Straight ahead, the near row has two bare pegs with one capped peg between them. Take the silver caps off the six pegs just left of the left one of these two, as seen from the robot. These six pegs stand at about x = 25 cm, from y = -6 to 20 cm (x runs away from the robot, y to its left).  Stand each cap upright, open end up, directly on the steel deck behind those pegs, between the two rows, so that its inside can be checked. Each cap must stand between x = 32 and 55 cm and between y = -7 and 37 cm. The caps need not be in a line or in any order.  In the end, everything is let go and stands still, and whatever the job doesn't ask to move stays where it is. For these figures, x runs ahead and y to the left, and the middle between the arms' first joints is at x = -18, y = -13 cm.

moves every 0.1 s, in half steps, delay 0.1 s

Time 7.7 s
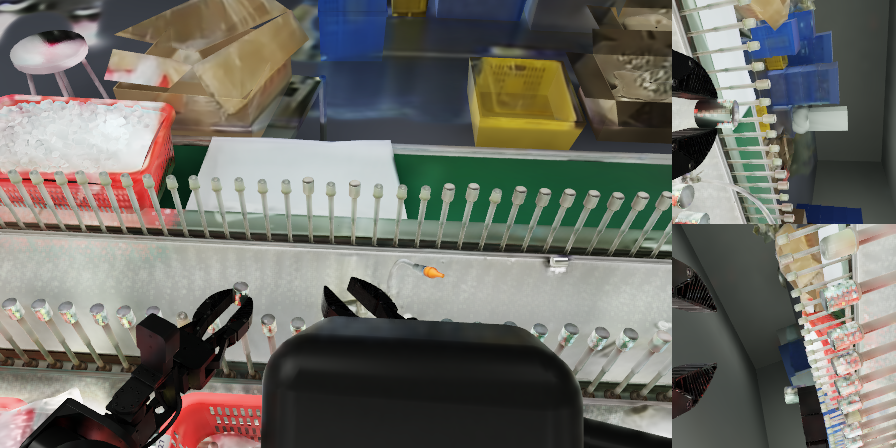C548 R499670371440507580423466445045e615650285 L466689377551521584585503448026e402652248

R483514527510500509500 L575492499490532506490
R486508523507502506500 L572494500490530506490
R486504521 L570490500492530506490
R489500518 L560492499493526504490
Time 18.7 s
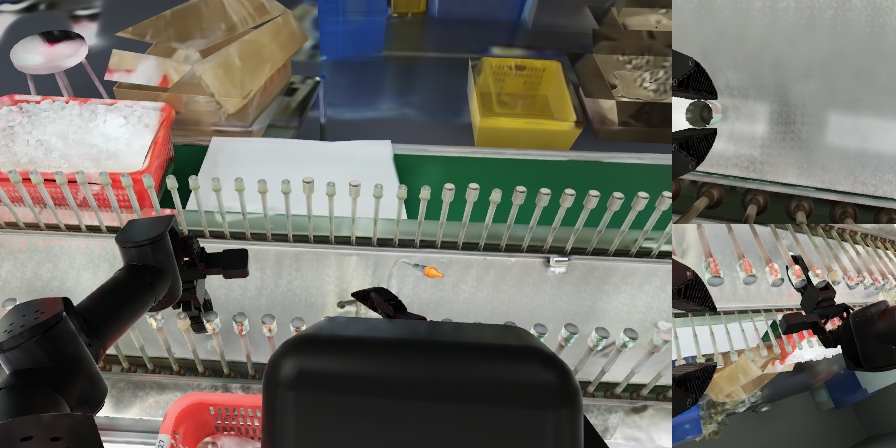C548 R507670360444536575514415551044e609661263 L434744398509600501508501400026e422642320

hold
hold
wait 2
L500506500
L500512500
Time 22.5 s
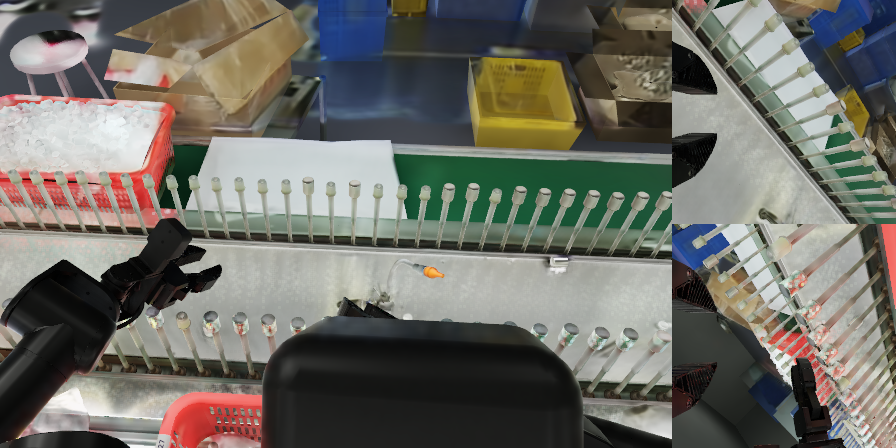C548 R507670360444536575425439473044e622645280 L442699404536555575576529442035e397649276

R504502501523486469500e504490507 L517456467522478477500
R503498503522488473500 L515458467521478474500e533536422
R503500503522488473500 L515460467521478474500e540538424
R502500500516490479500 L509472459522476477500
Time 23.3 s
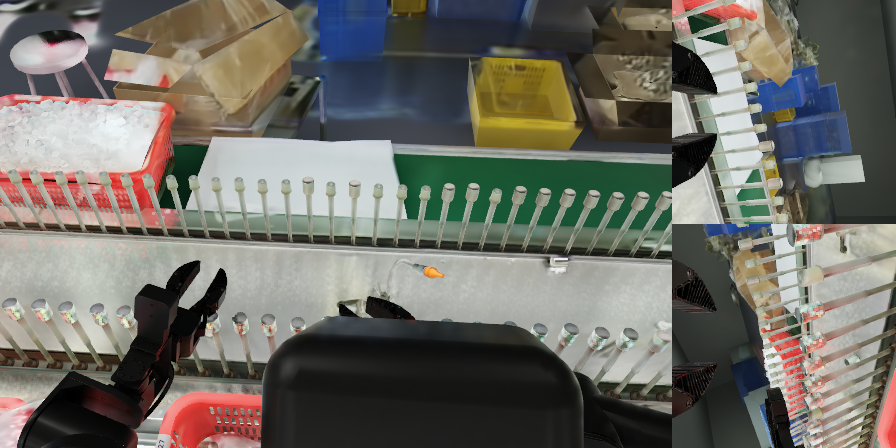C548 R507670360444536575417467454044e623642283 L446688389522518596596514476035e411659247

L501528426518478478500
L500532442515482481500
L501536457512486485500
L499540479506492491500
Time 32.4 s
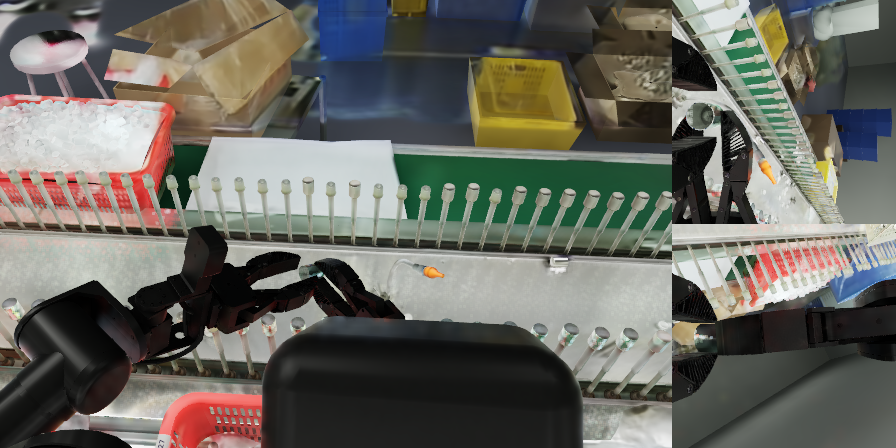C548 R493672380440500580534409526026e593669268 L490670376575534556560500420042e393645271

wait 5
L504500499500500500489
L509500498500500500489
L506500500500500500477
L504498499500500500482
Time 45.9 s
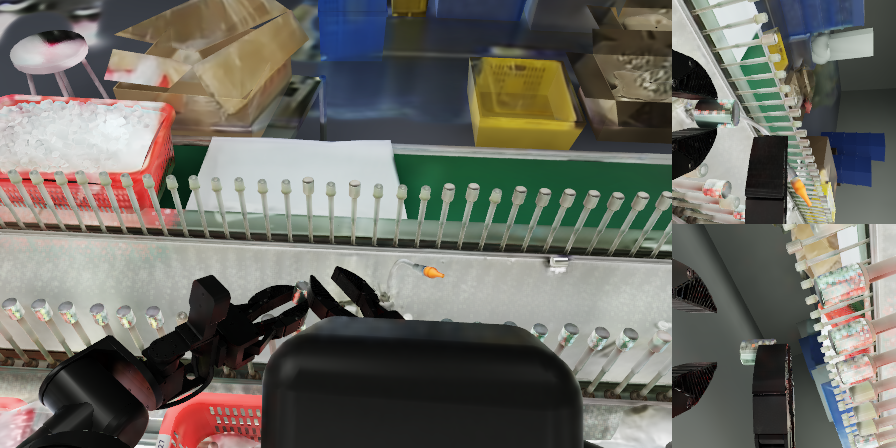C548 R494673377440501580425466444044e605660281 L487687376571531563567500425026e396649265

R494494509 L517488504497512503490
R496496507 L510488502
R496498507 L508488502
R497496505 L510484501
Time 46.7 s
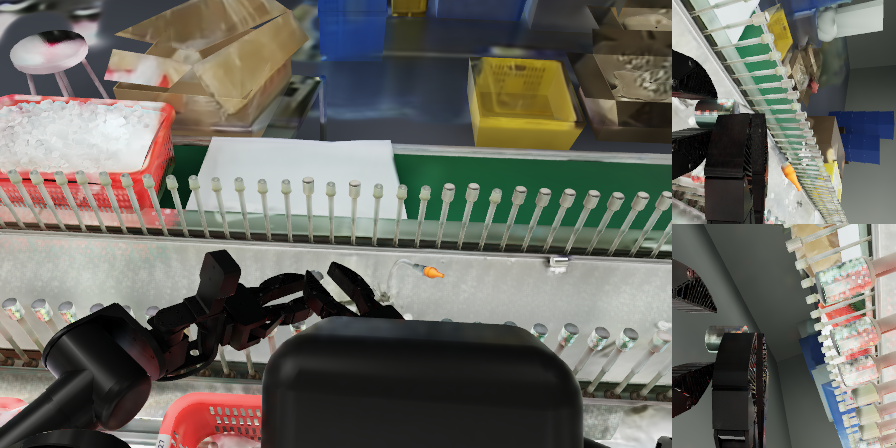C548 R493673379440501580425466444044e603660283 L492682377575534557561500420026e395648271

R497496505 L504488501
R497496503 L504490501
R498496501 L502494500
R500496502
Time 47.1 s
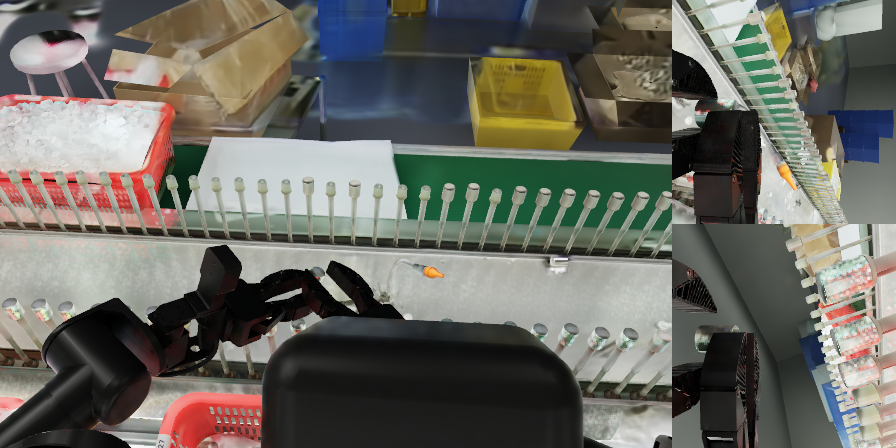C548 R492673379440501580425466444044e603660283 L492680377575534557560500420026e395648272

R500496502
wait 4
R500500500500500500472 L502502500
R498500500500500500472
R498500500500500500479
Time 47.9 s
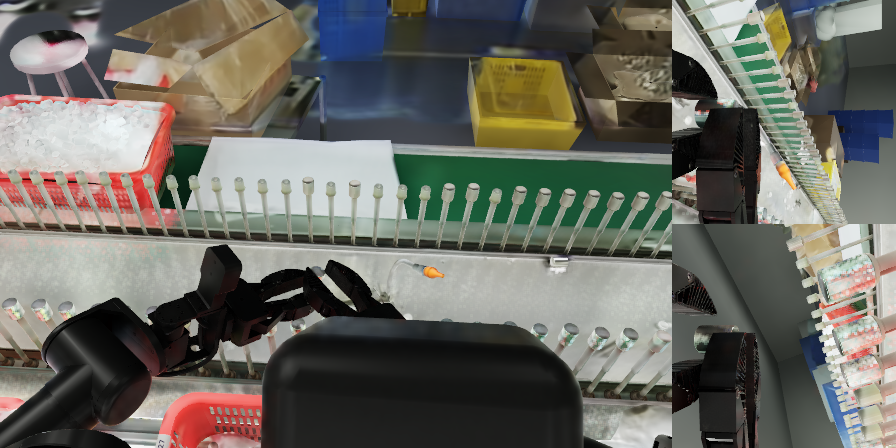C548 R492672379440500580425465444032e603660283 L492680377575534557560500420026e395648272

R502500500500502500491
R502500500500502500492 L502502500500500500517
R502500500500500500492 L502502500500500500517
R500500500497500503490 L495500495498500500514
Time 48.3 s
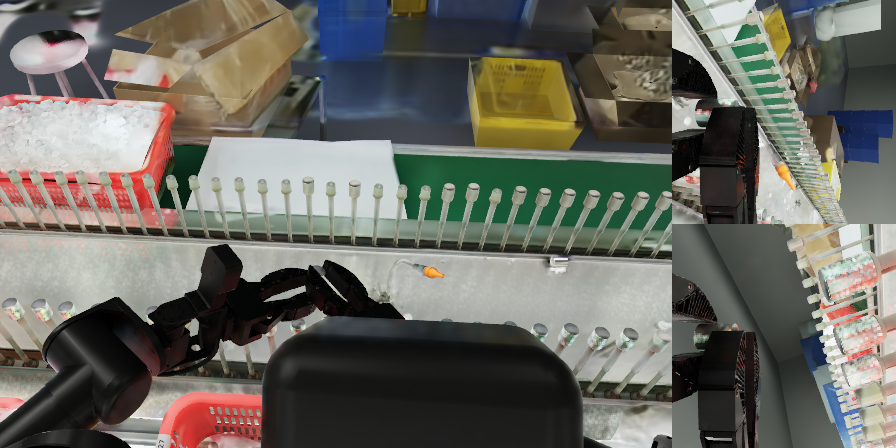C548 R492672380440500580425465444026e602661283 L493680377575534557560500420036e395648272

R500502500494500507490 L486494492500500500506
R500500500475500533490 L475488485
R499500498456500559490 L470482480
R500500498446502573490 L481472487
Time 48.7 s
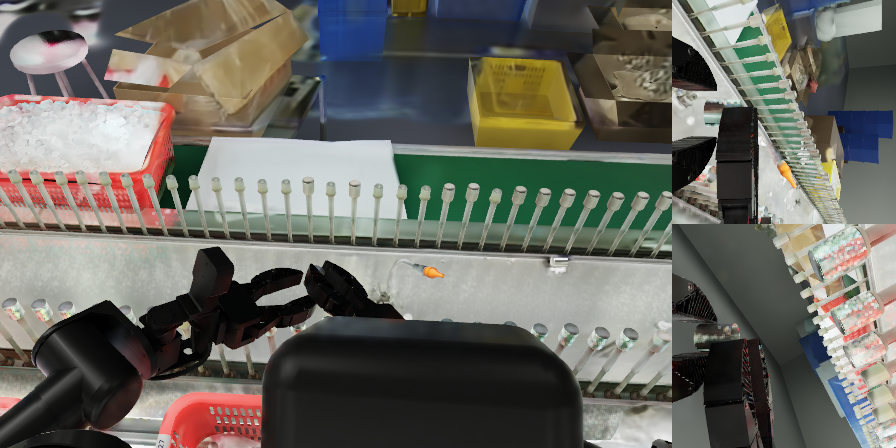C548 R492672380440501580432446450026e602662282 L489679375575534557560500420042e393645270

R500500498446502573490 L493466496
R502498499467502547490 L500472500
R502498499474502537490 L501478502
R500500500472500538490 L503480503
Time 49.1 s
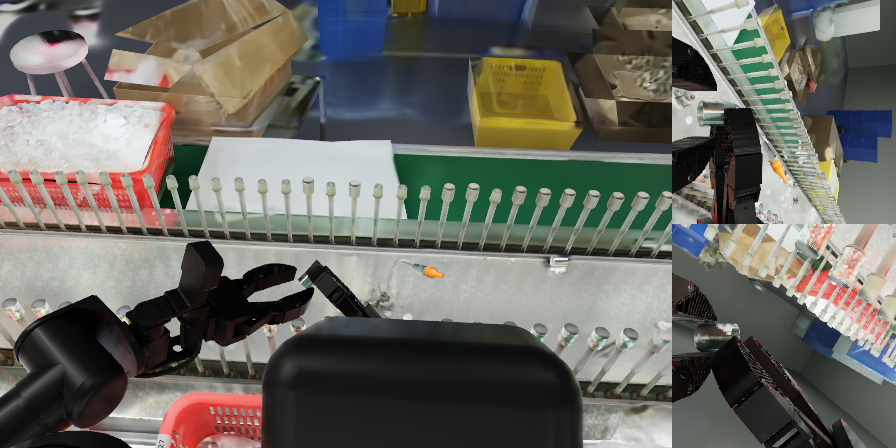C548 R492673380440501580466409476026e598666275 L488674374575534556560499420042e390642270

R500496500475500535490 L504478507
R500498500477500531490 L505480505
R499498498480500528490 L503480505
R499500498464500551490 L505486505
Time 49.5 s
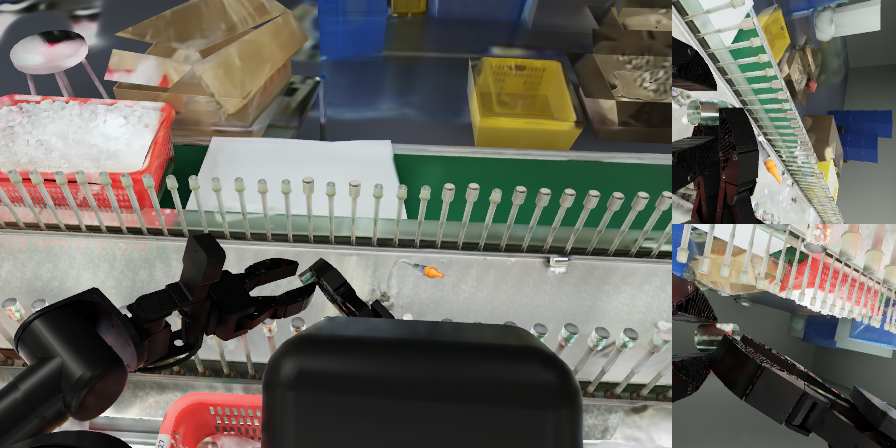C548 R492672380440501580486401490026e596667273 L489671375575534556560499420042e390642271

R499498498446500573490 L506490508
R502496499455502563490 L509496506
R504494501468502545490e473514468 L507498504
R502500500482500522490
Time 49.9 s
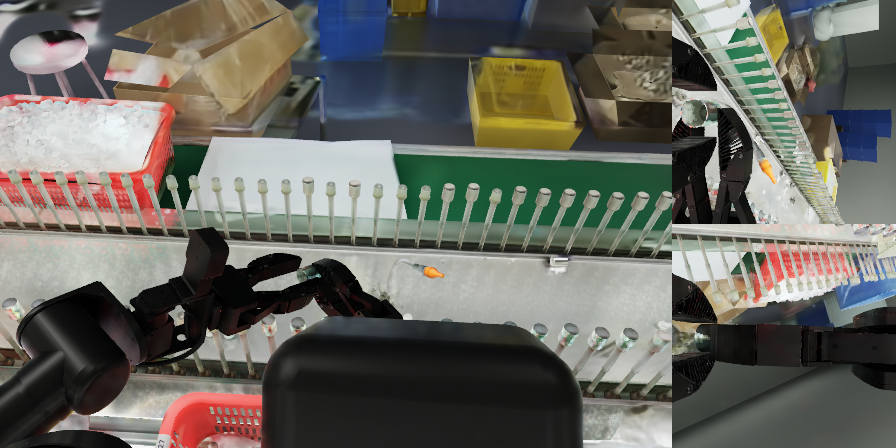C548 R492672380440501580531408524026e592670268 L490670376575534556560500420042e391642272

R502500500494502507490
hold
hold
hold
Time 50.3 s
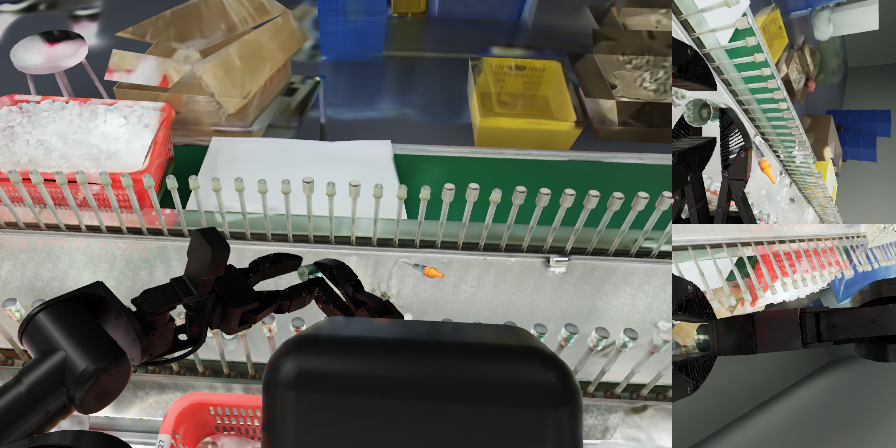C548 R492672380440501580533409526026e590670266 L490670376575534556560500420042e391642272

hold
L500500500500500500474
L500500500500500500474
L500500500500500500480
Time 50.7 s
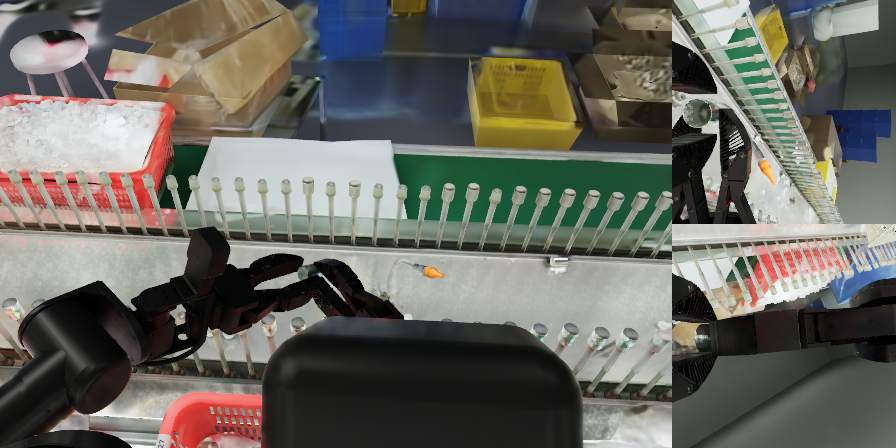C548 R492672380441501580533409526025e590670265 L490670376575534557560500420026e391642272

L500500500500500500491
R500500498500498500520 L500500500500500500491
R500500498500498500520 L500500500500500500491
R506500491502500500516 L494500507
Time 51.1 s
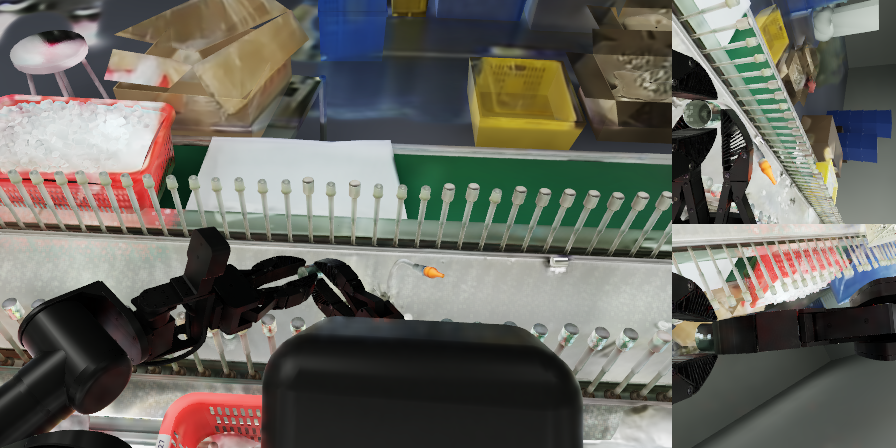C548 R492672380440501580534409526033e590670265 L490670376575534557560500420026e391642273

R512500485502500500507 L488500515
R523502469497500497500 L478510529499504506490
R533500461493500494500 L470520538495506511490
R535498460488500491500 L464532544494506517490
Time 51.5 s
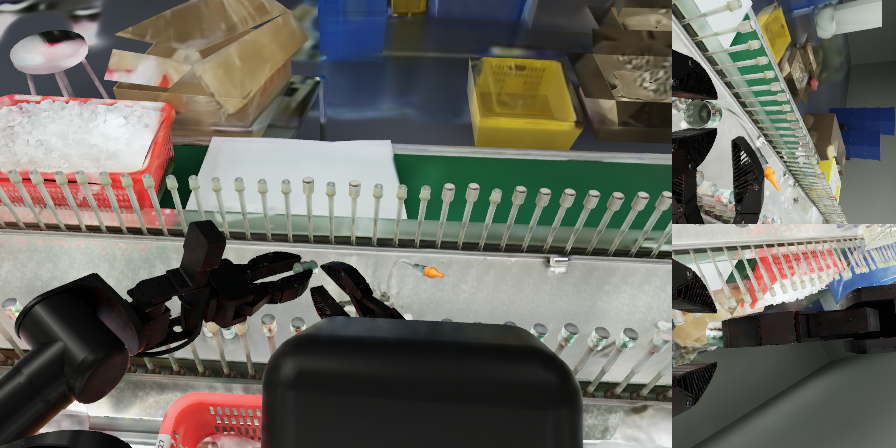C548 R495672375440502580533409527044e593669262 L487672380576536555559500419026e391642275

R535498461483500487500 L462540544495508521490
R529492466483500487500 L462544544492510523490
R524492471485500488500 L464544542492510523490
R521492476488500491500 L466542545493510521490
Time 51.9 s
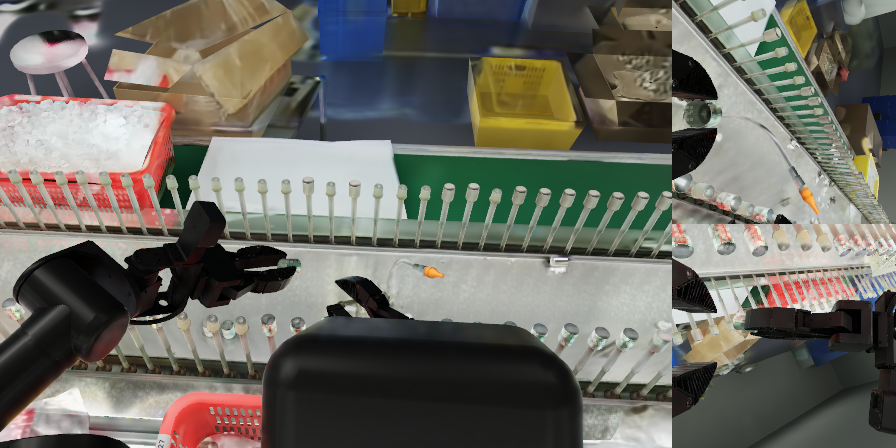C548 R501672368441517579525411538044e599667256 L480681388572550547553504415026e393641284

R518492480490500491500 L467544541493510521490
R517496484490500491500 L464546542492508523490
R512496487491500494500 L466546543492510523490
R511498488493500494500 L468544543492510523490
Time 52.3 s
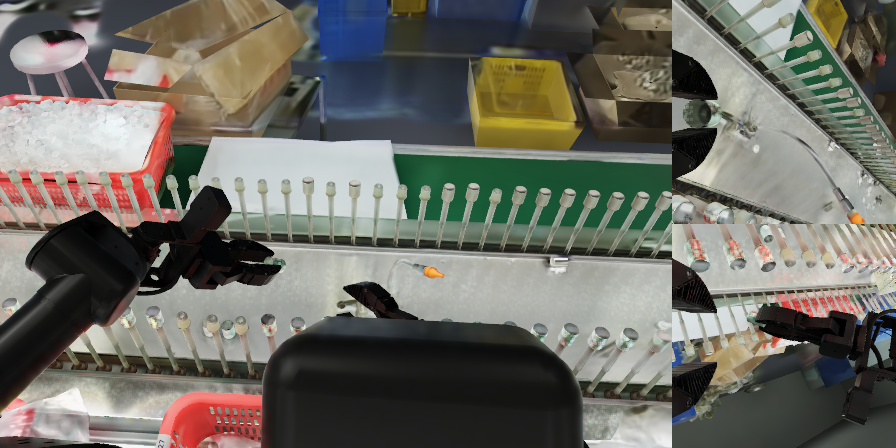C548 R504671364442527577520413545044e601666255 L473690396566564539545507411026e396640295

R509500488493500494500 L466544543493510521490
R509500488493500494500 L468546535490510522490
R507500487493500496500 L468550529490510524490
R507500489495500497500 L474552512491512529490
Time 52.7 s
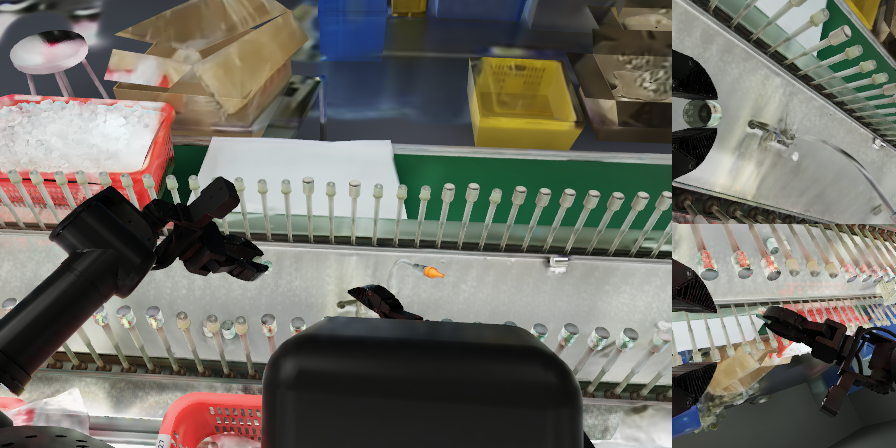C548 R506670361444533576517414549044e602665255 L466700403557576529537508407026e402639305

R506500491495498497500 L476558498490514530490
R503500495 L480562489488516532490
R504498499 L479564484485516533490
R504498501 L480562482485514533490
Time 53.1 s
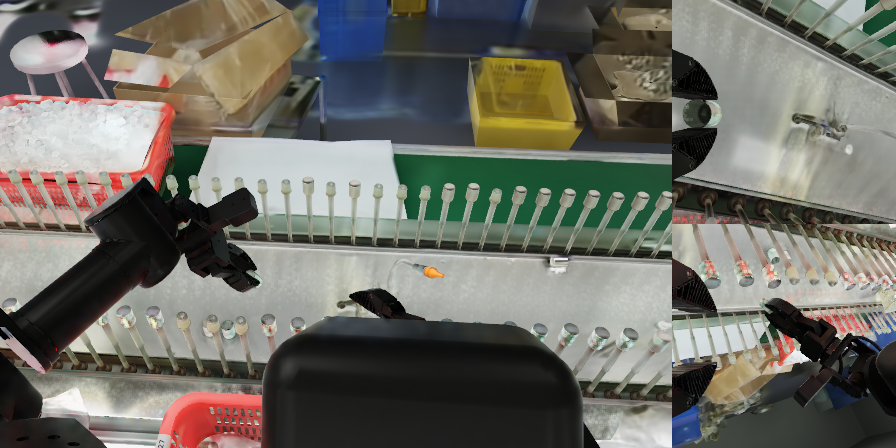C548 R506670360443536574515416552044e602665255 L461713403541589518526507404026e408638313

R503500503 L480562482488514532490
R503502503 L480562482488516532490
R503502503 L478564482488516532490
R503500503 L483560485489512526490
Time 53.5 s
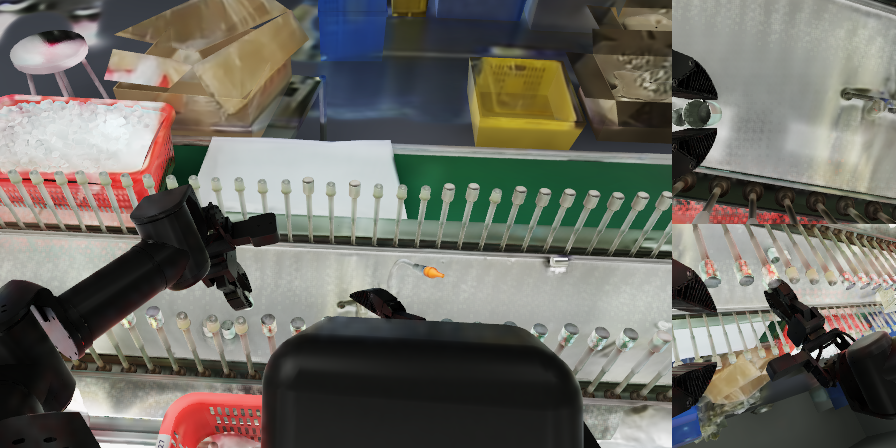C548 R507670360443536574515416552044e602665255 L456726399520598506514503401026e416638319

L487556488493508519490
L492548492496504509490
L495544495
L495540495
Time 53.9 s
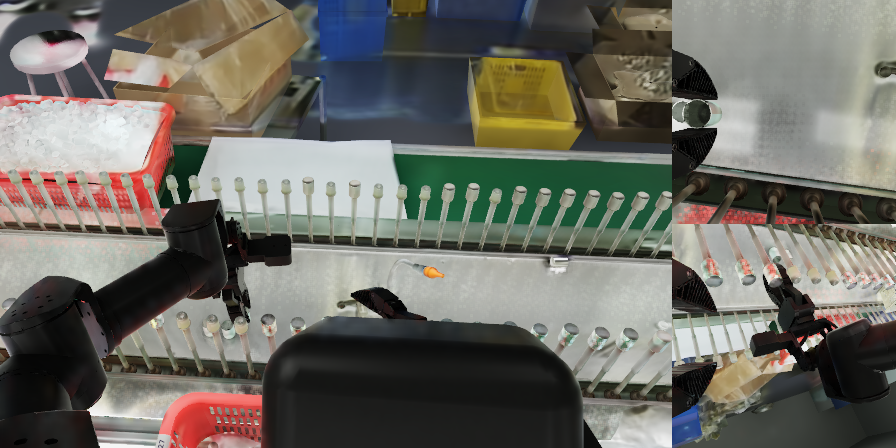C548 R507670360444536574515416552044e603665255 L454737398510600501508500400026e424640322

L498536493
L500528494
L500524494
L499520496
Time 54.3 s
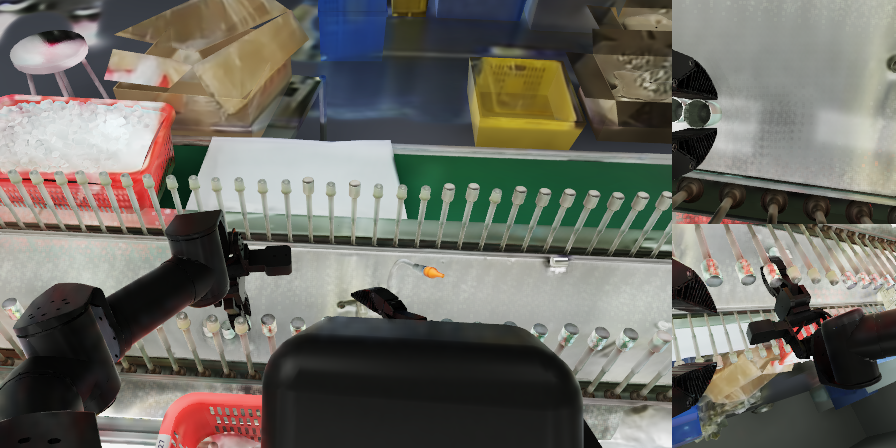C548 R507670360444536574515416552044e603665255 L454742397509600501508500400026e427642323

L499520496
L501518496
L499518496
L499516498
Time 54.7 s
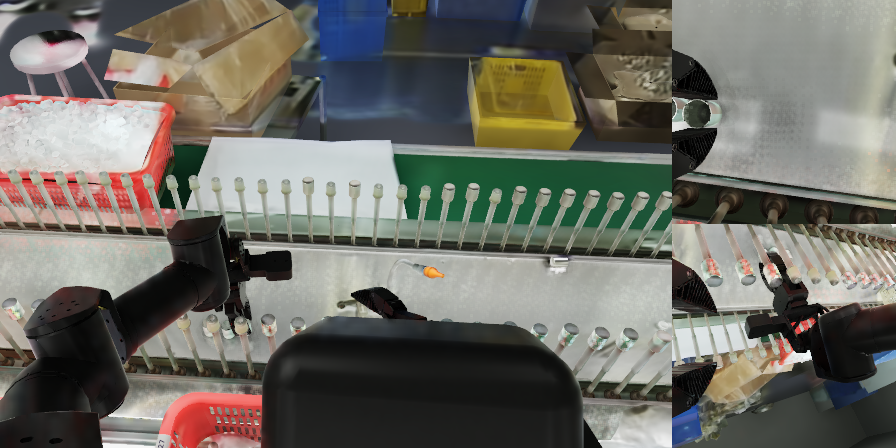C548 R507670360444536574515416552044e603665255 L454745397509600501508500400026e429643323

L499514498
L500512498
L501510496
L501506496
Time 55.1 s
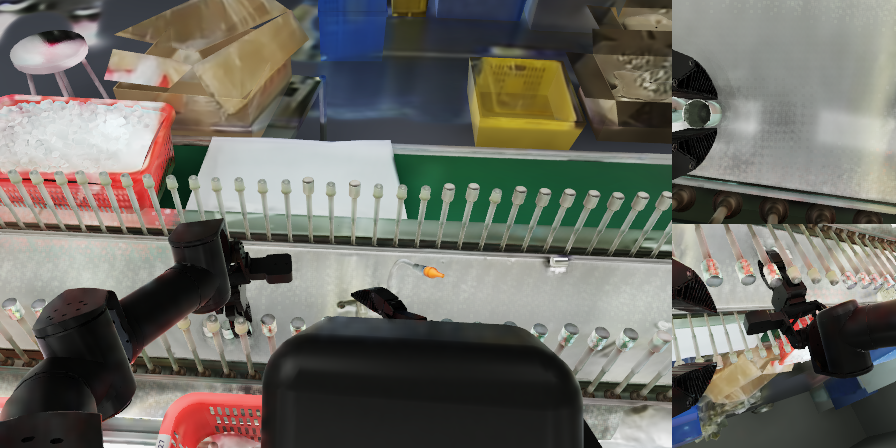C548 R507670360444536574515416552044e603665255 L454748397509600501508500400026e430644323

L499502498
L499502498
L500502498
L500502498
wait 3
L499502498500500502514
L499502498500500502511
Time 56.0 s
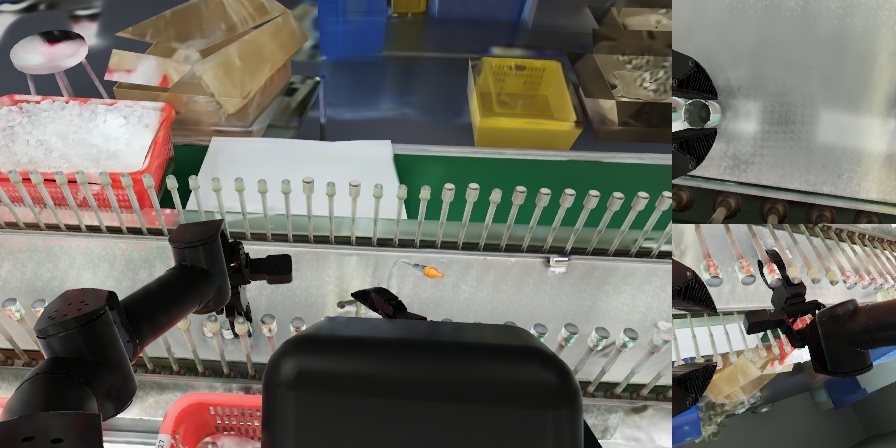C548 R507670360444536574515416552044e603665255 L454748397509600501508500400026e431644323

R500500500503498495500 L500492498500500500508
R500500500506496491500 L500482500
R499502498513492483500 L500456502502498499500
R499502498519488476500 L501434504505496497500
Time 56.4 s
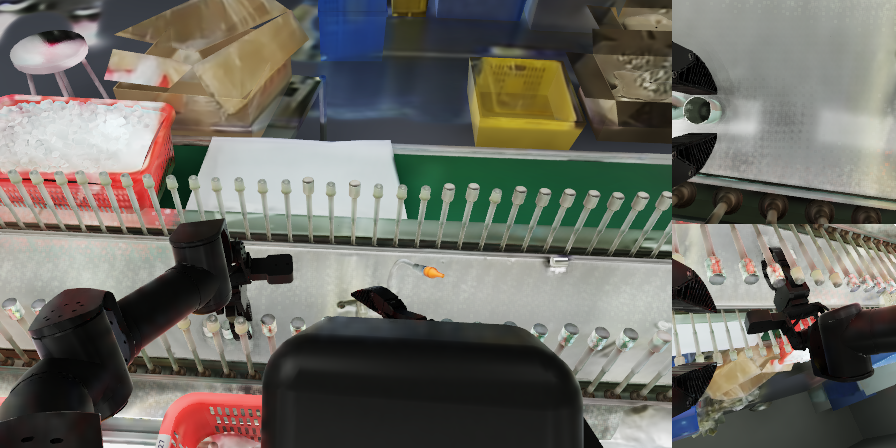C548 R507670360444536575509413549044e604664256 L454746396509600501509500400035e428643322

R497502497520486472500 L507428512511490488500
R499502498522486471500 L510430517517484484500
R497500497522486471500 L508440518520480480500
R499504498520486470500 L514446518522480477500
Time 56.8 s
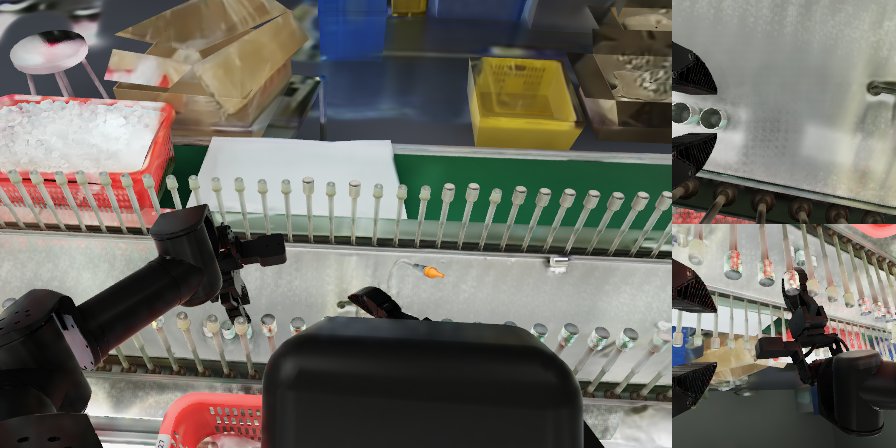C548 R507670360444536575487407535044e609661260 L455732399516598510518507402035e418641318

R496502499522486471500 L510450517522478477500
R498502500522484471500 L510450517522476477500
R499502498520484472500 L510450519522476477500
R500500500522486471500 L510450517522476477500
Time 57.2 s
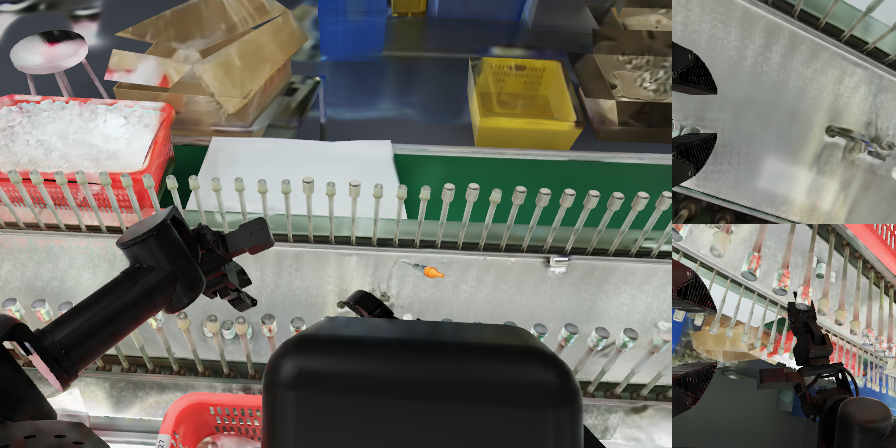C548 R507670360444536575464408518044e613658265 L458722403529591530535519408035e410643309

R498500500522486471500 L508450517522476477500
R499502498522486471500 L509450515522478477500
R500500500522486471500 L506450508522478479500
R499502498520486470500 L510452502524478479500
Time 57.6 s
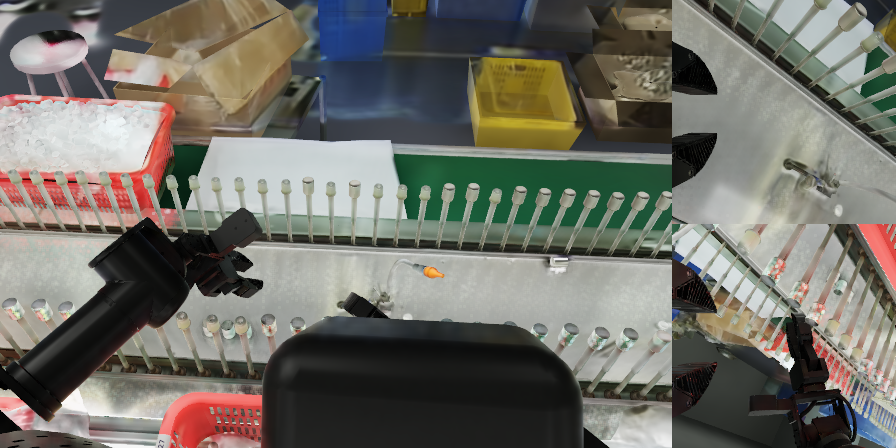C548 R507670360444536575444417498044e617654269 L461712407536579550554526420035e406648300

R498500500522486471500 L513454489522476477500
R498500500522484471500 L518456478523476475500
R498502500520484470500 L522454473522478477500
R500500500522486471500 L523456469521478476500
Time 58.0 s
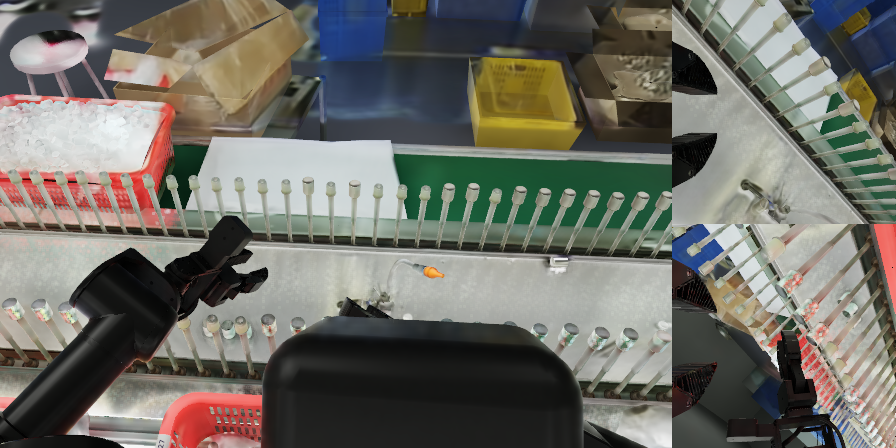C548 R507670360444536575429433480044e619651273 L464703405537562569571529435035e405654287

R498498500522486473500 L522454471522478477500e527542418
R499500498522486473500 L520458470522478477500e536540416
R498498500522486473500 L519460468522478477500
R497500497520486472500 L517462467522478477500
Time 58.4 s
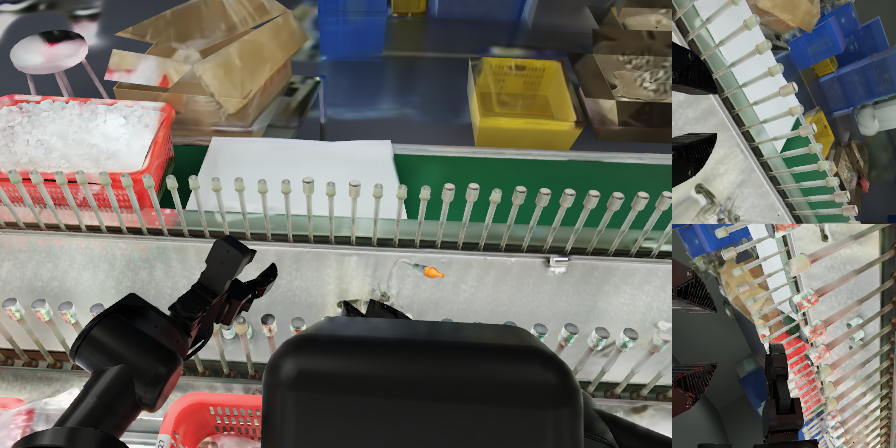C548 R507671360445536575420453463044e621648276 L468694400534544583584525453035e411662271

R497496497516490479500 L513474456522478477500
R497496497509492488500 L512488447521478476500
R497500497503496495500 L509508434521478476500
Re497506495 L506516429520478478500
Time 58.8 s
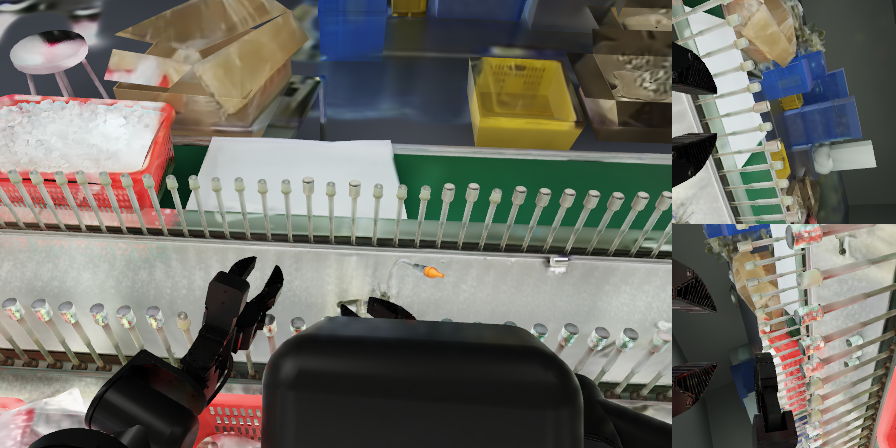C548 R507670360445536575417468454044e622646279 L470687392525522594594517471035e419666254

R497500497 L505532423516478477500
R495498497 L505526425518478478500
R495498495 L505534439515482483500
R497500495 L506540454510486486500
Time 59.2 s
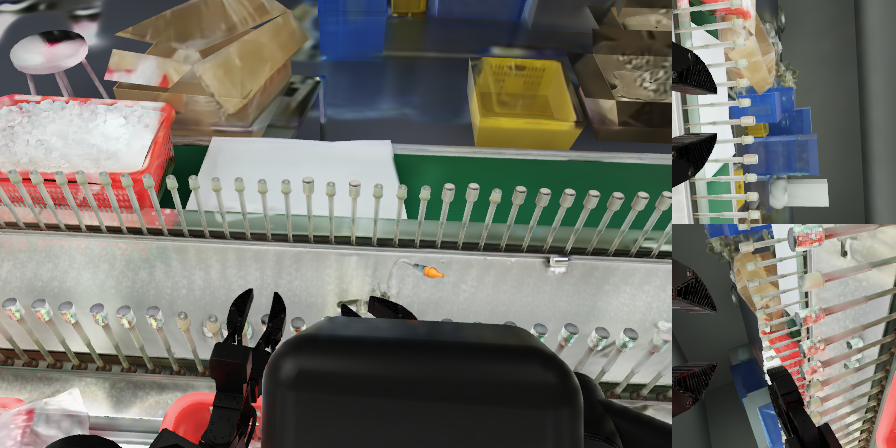C548 R507671360445536575417469454044e622646278 L471690378511504599599505489035e429666240

R498500500 L504542478506492491500e508506510
L504544493e492508525
L502536507
L502532507
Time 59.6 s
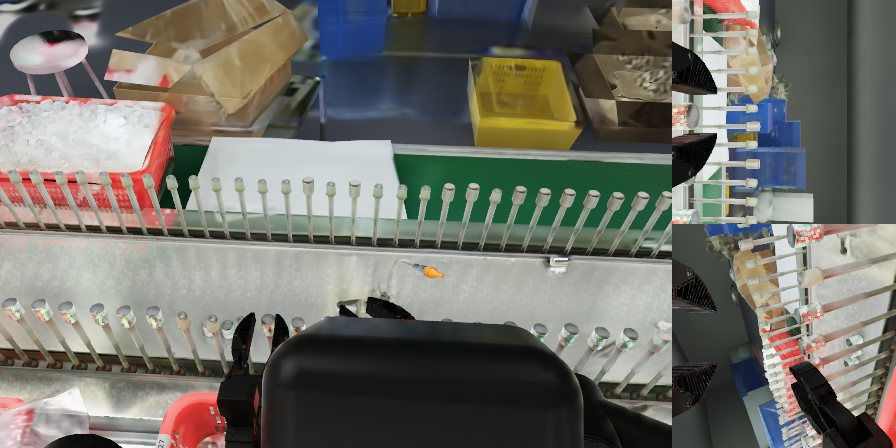C548 R507670360444536575417468454044e622646278 L471698373506500600600500494035e432667240

L502526507
L504522507e490504524
L502516507e485504525
L503514505
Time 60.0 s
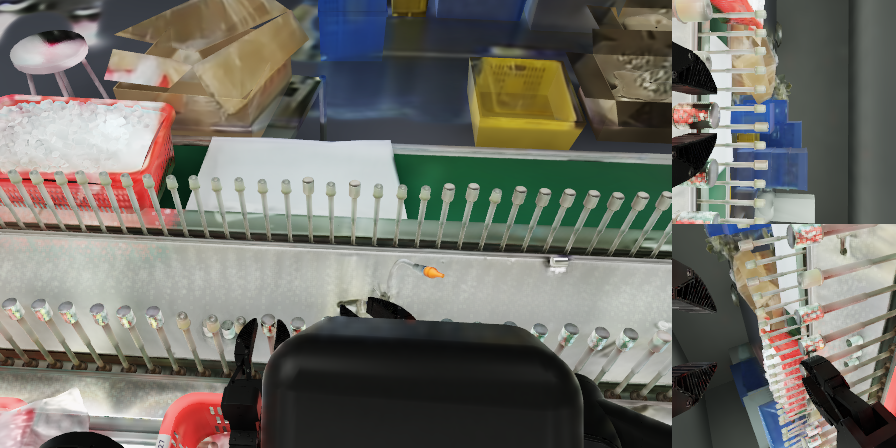C548 R507670360444536575417468454044e622646278 L471703374506500600600499494035e432669244

L501514502
L501514504
L501512504
L503512503e489502518
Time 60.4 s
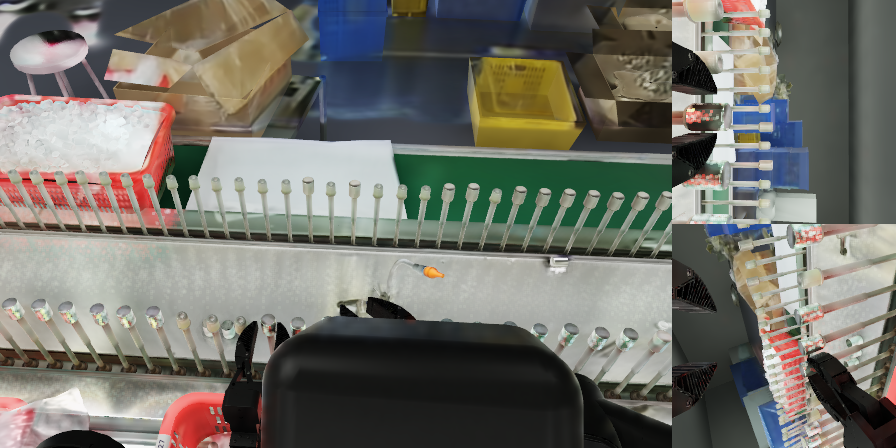C548 R507670360444536575417468454044e622646278 L471706375506500600600500494035e432669246

L503508503e487500519
L503504503
hold
hold
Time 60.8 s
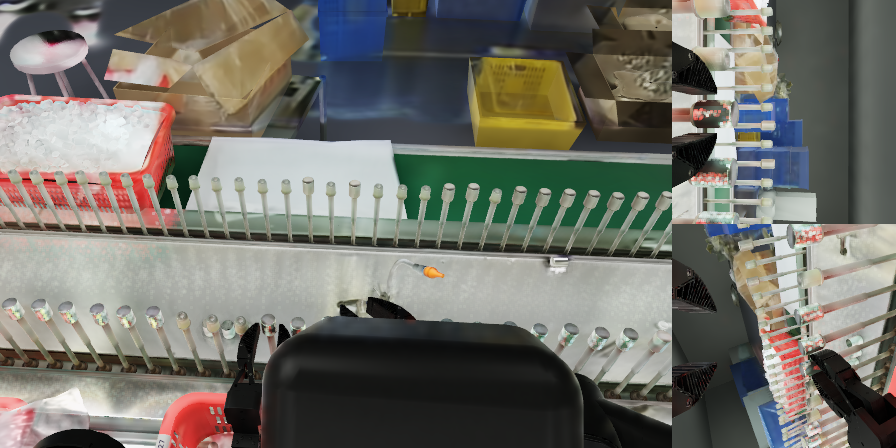C548 R507670360444536575417468454044e622646278 L472708375506500600600500494035e431670248

hold
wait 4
L500502502500500500481
L500500502500500500481
L500500500500500500485
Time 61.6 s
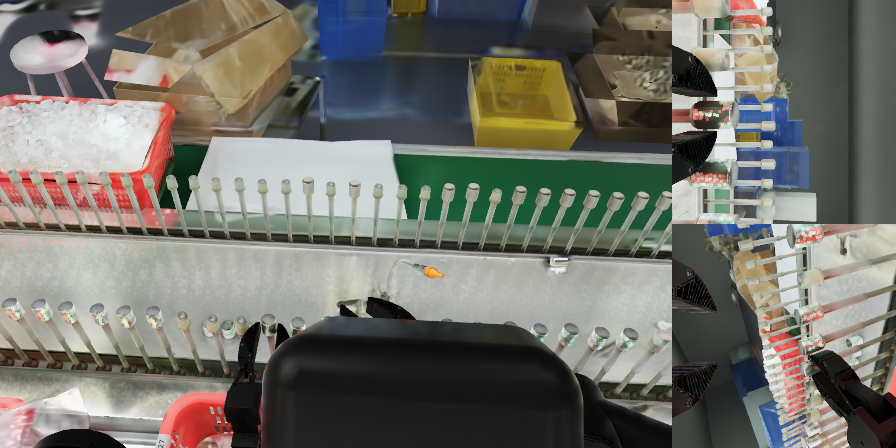C548 R507670360444536575417468454044e622646278 L472708375506500600600500494028e431670249

L498500500500500500491
L498486500500500500491
L498474500500500500491
L498448500e470486490
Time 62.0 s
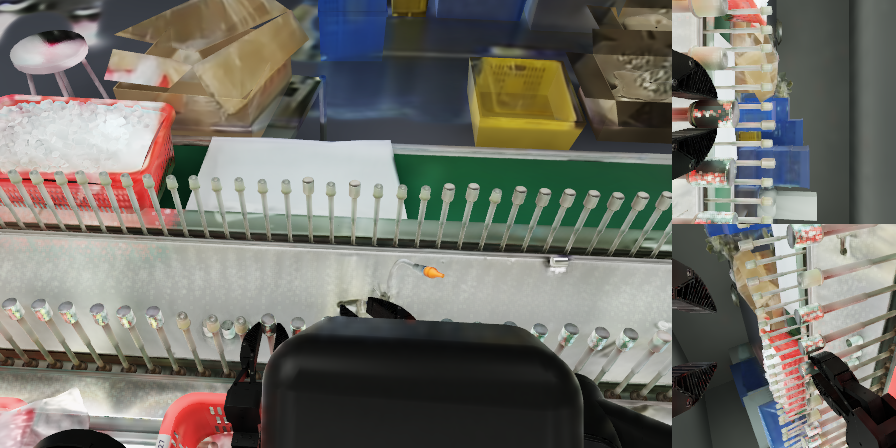C548 R507670360444536575417468454044e622646278 L472707375507500600600500493026e429669248

L498432500e464482487
L500428500
R491500512509500506500 L508438500498508501490
R481502526517500513500 L512438501495514503490
